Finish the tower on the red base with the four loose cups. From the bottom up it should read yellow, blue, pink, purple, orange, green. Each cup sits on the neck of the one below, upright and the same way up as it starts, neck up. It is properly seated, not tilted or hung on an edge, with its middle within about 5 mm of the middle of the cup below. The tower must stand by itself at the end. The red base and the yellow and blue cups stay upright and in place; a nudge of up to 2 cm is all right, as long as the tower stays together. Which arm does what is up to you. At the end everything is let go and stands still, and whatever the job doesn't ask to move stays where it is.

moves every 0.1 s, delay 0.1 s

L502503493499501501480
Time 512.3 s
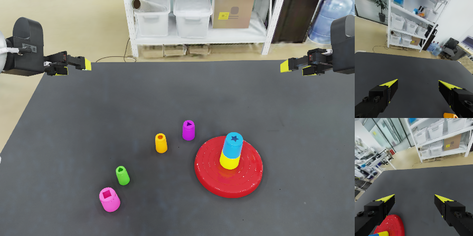C548 R573604379447566553585540534085e642507254 L436602381547565559588462472081e359521251

L505505485498501502481
L511511468495503506489
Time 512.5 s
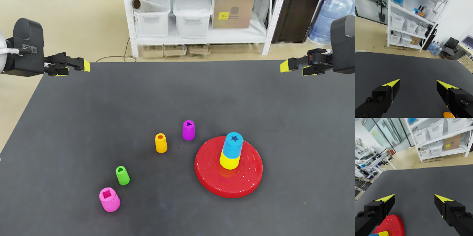C548 R573604379447566553585540534085e642507254 L437603380547566558588462472067e360520250

L515515455492506510500
L515516449490508513500
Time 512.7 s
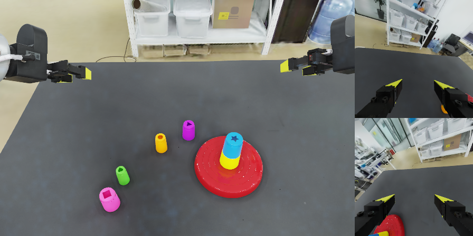C548 R573604379447566553585540534085e642507254 L441606371545572552589466470066e362516247

L512514449490507514500
L511512451489508515500
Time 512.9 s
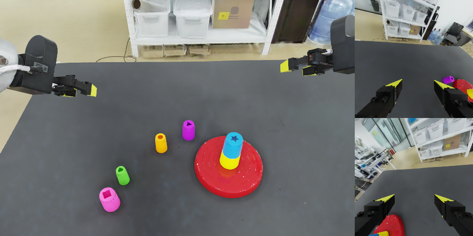C548 R573604379447566553585540534085e642507254 L444610360541580544590472468066e365510243

L512511452489509516500
L512509455489508516500
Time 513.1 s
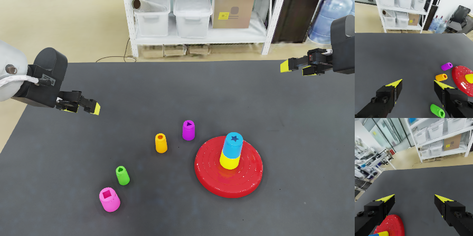C548 R573604379447566553585540534085e642507254 L447613350534588533591479464066e368506240

L513508456489509516500
L515508457490509515500
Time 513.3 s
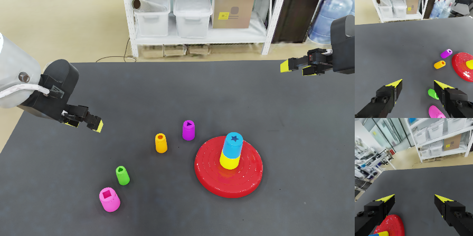C548 R573604379447566553585540534085e642507254 L449616340525594523591486461066e371503237

L516509456490509514500
L518513454490509513500
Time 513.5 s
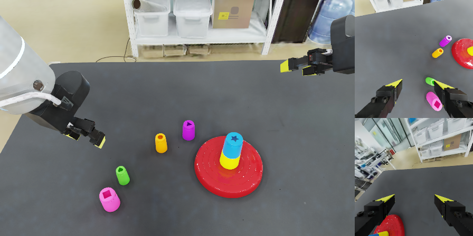C548 R573604379447566553585540534085e642507254 L451618331516598514590492457066e373501236

L519516453490508513500
L518519458492507510500
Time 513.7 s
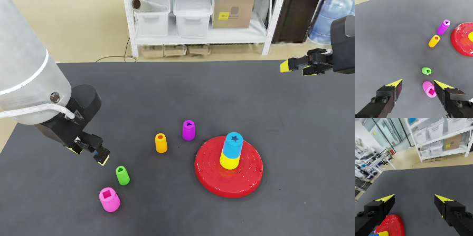C548 R573604379447566553585540534085e642507254 L455622320506600506588497452066e377499238

L516520465494506508500
L509518477496504505500
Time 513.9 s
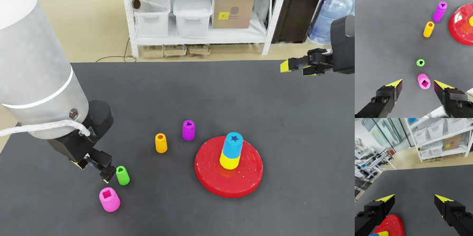C548 R573604379447566553585540534085e642507254 L457625315503600502587499450066e379499239

L505515487497503503500
L501508495
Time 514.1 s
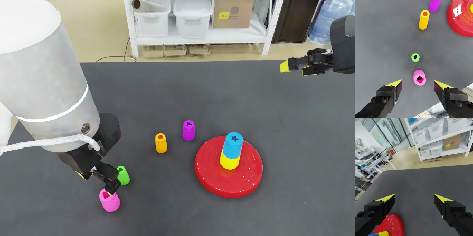C548 R573604379447566553585540534085e642507254 L458628313501600501585500448066e380499241

L500504498
hold
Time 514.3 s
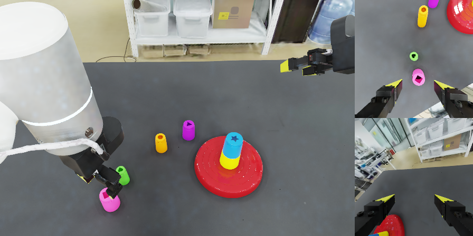C548 R573604379447566553585540534085e642507254 L459628312500600500585500448066e381499242

hold
L500507500
L500513500
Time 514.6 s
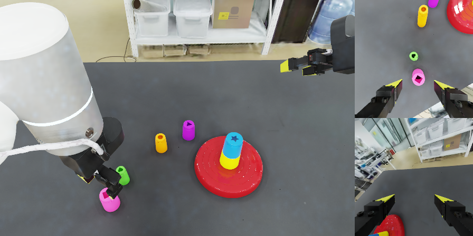C548 R573604379447566553585540534085e642507254 L459629312500600500585500448066e381499242

L501523499
L502530498
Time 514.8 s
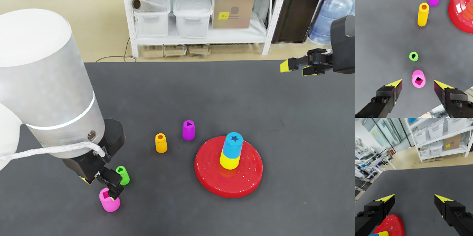C548 R573604379447566553585540534085e642507254 L459632313500600501585500448066e382500245

L501531496
L499527496
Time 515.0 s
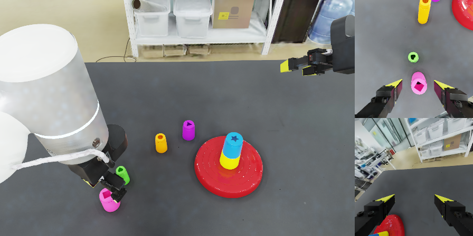C548 R573604379447566553585540534085e642507254 L459638313500600501585500448066e384501249

L499518497499500500483
L499512498499500500483
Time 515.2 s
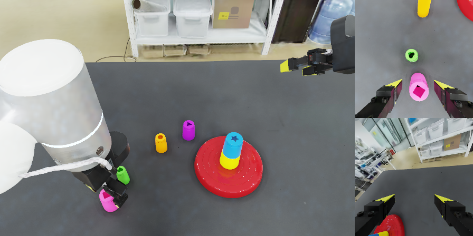C548 R573604379447566553585540534085e642507254 L459642312500600500585500448060e384502251

L500506499500500500462
L500503499500500500471
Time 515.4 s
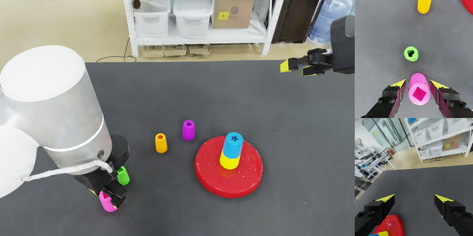C548 R573604379447566553585540534085e642507254 L459643312500600500585500448039e385503252

L500501499500500500483
L500500499500500500486
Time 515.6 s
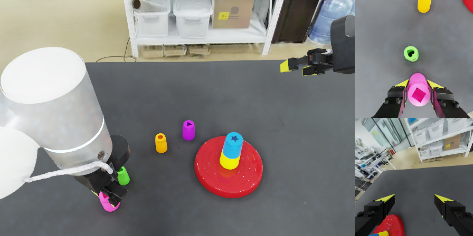C548 R573604379447566553585540534085e642507254 L459643312500600500585500448037e385503252

L501491499500500500486
L502483500500500500486
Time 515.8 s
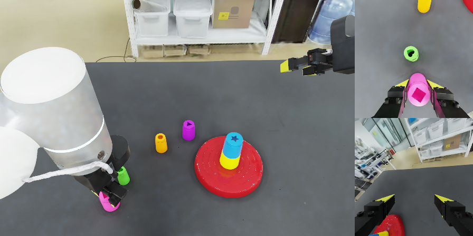C548 R573604379447566553585540534085e642507254 L459643312500600499585500448037e385502252

L522469505502502498490
L540461510504504497490
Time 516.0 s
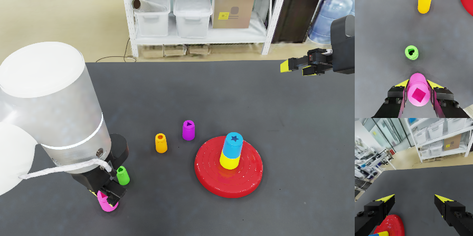C548 R573604379447566553585540534085e642507254 L461639312500600499585499448037e385501250

L556459514507508495490
L561463515508510494490
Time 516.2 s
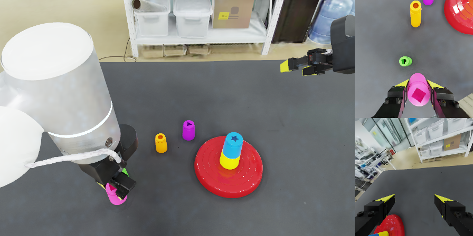C548 R573604379447566553585540534085e642507254 L470631314503600503583499444037e387500250

L563469513508511493490
L563471514508511493490
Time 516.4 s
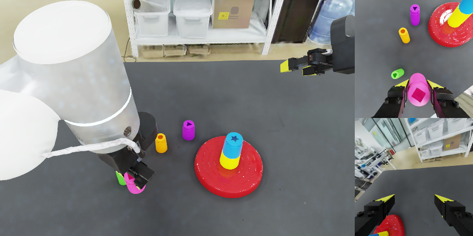C548 R573604379447566553585540534085e642507254 L485624318509599509578499437037e391500252

L563474514508511493490
L564475516509512492490
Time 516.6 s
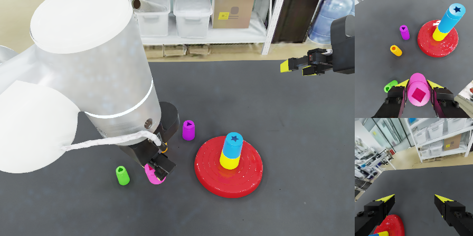C548 R573604379447566553585540534085e642507254 L493620320513598513574499433037e394500254

L563477516508511493490
L561479517507510494490
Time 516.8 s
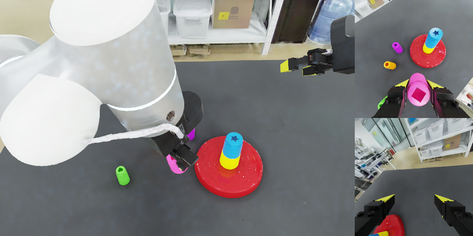C548 R573604379447566553585540534085e642507254 L505616323519597517569499428037e398501258

L555483518506508495490
L547487517504505496490
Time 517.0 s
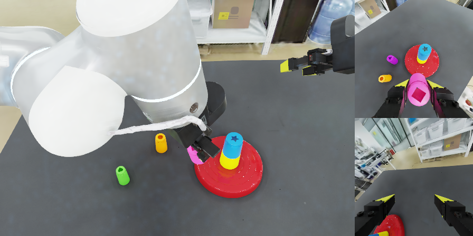C548 R573604379447566553585540534085e642507254 L515612327524595520565500424037e402502261

L532493513502503497490
L521495510502502498490
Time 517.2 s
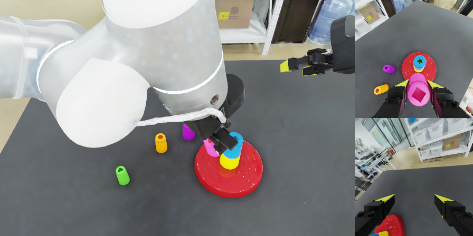C548 R573604379447566553585540534085e642507254 L522611330526594521563500422037e407503265

L510498506
L505499503
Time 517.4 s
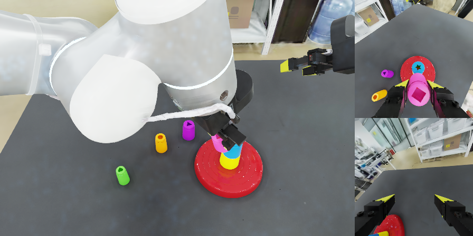C548 R573604379447566553585540534085e642507254 L524611331527594521563500422037e408504265

L502498501
L502498500
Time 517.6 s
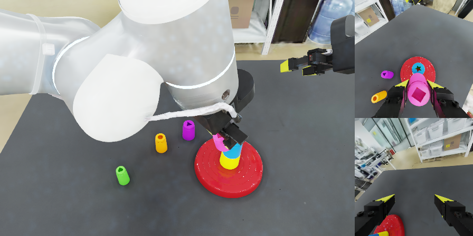C548 R573604379447566553585540534085e642507254 L524611331527594522562500422037e408504266

L502498500
L502498500
L501498500
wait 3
L508501506
L515503512499500501490
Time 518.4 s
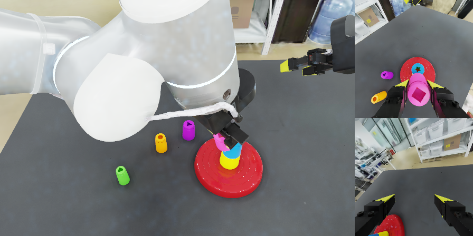C548 R573604379447566553585540534085e642507254 L525610332527594522562500422037e409504266

L515505511
L512505508
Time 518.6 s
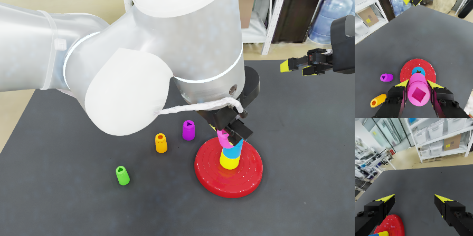C548 R573604379447566553585540534085e642507254 L528611334526594521562500422037e411505268

L508504505
L506503505
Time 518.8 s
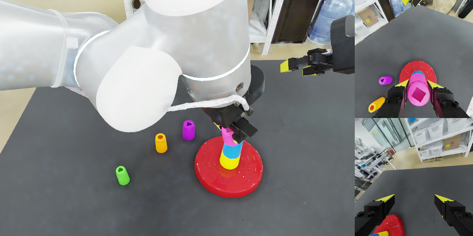C548 R573604379447566553585540534085e642507254 L529612335526594521562500422037e413506269

L505502504
L505502504
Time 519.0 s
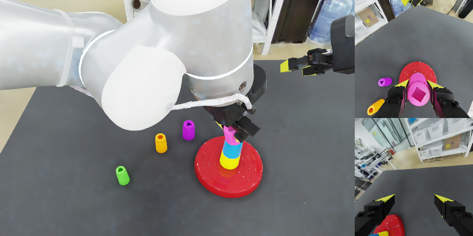C548 R573604379447566553585540534085e642507254 L531612336526594521562500422037e414507270

L505501503499500501490
L504500503497500503490
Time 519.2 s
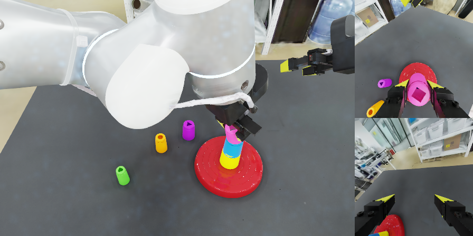C548 R573604379447566553585540534085e642507254 L531612337526594521562500422037e415507270

L505498503495500506490
L507497505494500507490
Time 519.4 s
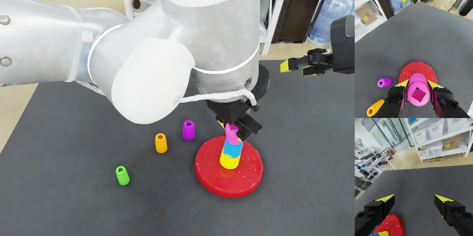C548 R573604379447566553585540534085e642507254 L531613337521596517562500422037e417507271

L508498506495500508490
L506500505494500508490
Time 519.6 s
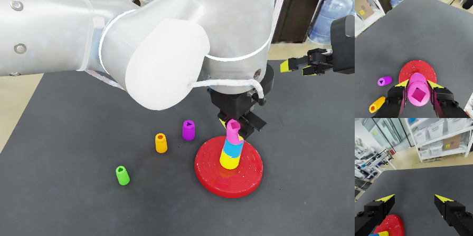C548 R573604379447566553585540534085e642507254 L532612337516598512562500422037e421507272

L505502504494500508490
L505502506494500508490
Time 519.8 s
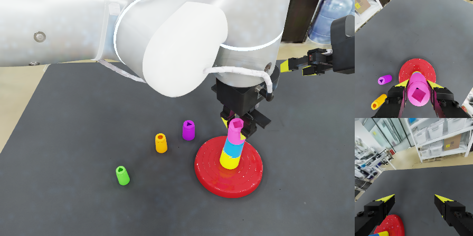C548 R573604379447566553585540534085e642507254 L533613337510599507562500422037e425508272

L500504502495500507490
L496505498496499506490
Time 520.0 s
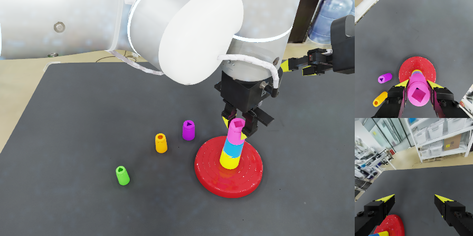C548 R573604379447566553585540534085e642507254 L533613338505600504562500421037e429509273

L495505497497499504490
L498503500
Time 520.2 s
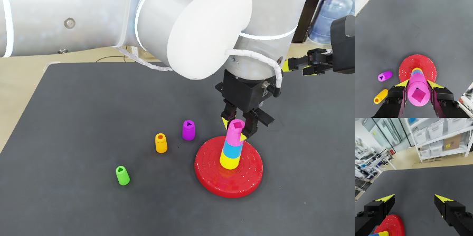C548 R573604379447566553585540534085e642507254 L532614337502600501562500422037e430509273

hold
hold
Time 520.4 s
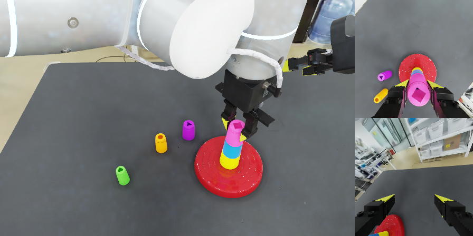C548 R573604379447566553585540534085e642507254 L532614337502600501562500422037e431509273

hold
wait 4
L500500500500500500525
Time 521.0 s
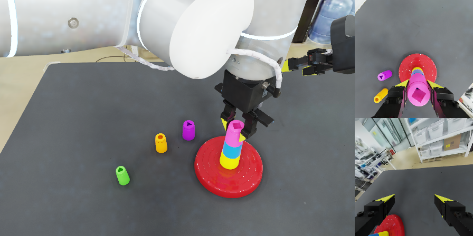C548 R573604379447566553585540534085e642507254 L532614337501600501562500422037e431509273

L500500500500500500525
L500491500500500500519
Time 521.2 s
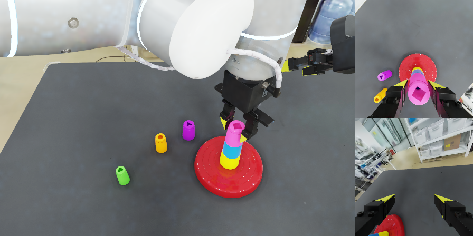C548 R573604379447566553585540534085e642507254 L532614337501600501562500422058e431509273

L500482500
L492460504
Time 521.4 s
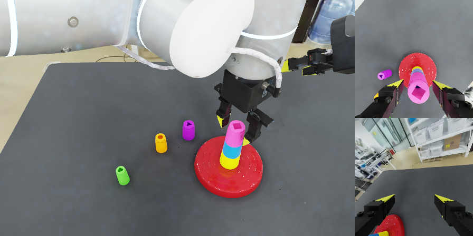C548 R573604379447566553585540534085e642507254 L531611336500600500562500422061e430508272

L485443507
L467455524
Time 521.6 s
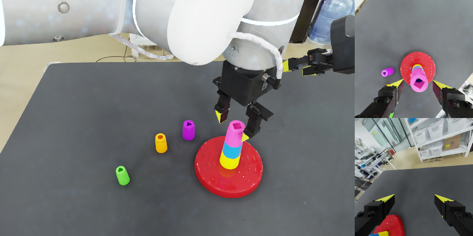C548 R573604379447566553585540534085e642507254 L528604337500600499562499421061e428506270

L453475538
L447513543
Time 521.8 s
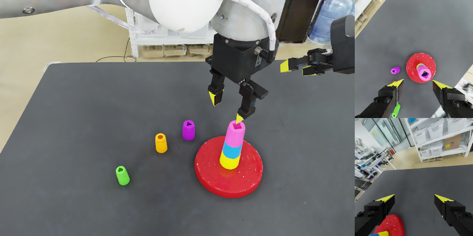C548 R573604379447566553585540534085e642507254 L521597343502600501561500420061e423505269

L450537544499498501500
L464555537
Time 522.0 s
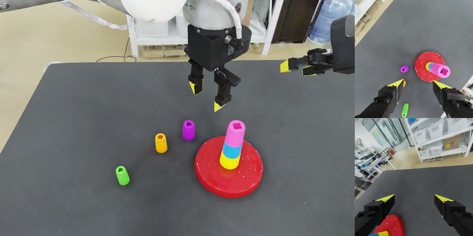C548 R573604379447566553585540534085e642507254 L510605354502600501562500421061e419508272

L477562533
L490558522
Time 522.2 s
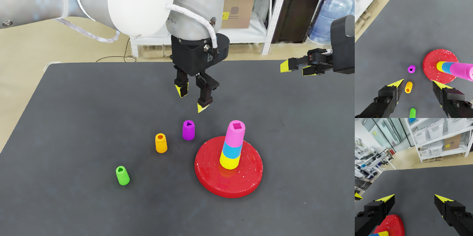C548 R573604379447566553585540534085e642507254 L507614359502600501562500421061e419512276

L497552515
L502535508
